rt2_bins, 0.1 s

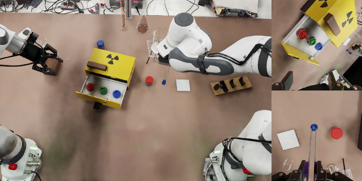R 427 -215 250, 14 -3 -99, 24 97 1, 23. L 371 341 272, -14 -75 -64, 54 -60 59, 65. Camera -198 -30 1184, 44 -1 -90, 2 -100 2

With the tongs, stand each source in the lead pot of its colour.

0 124 139 130 127 126 128 255 128 128 128 128 128 128 69
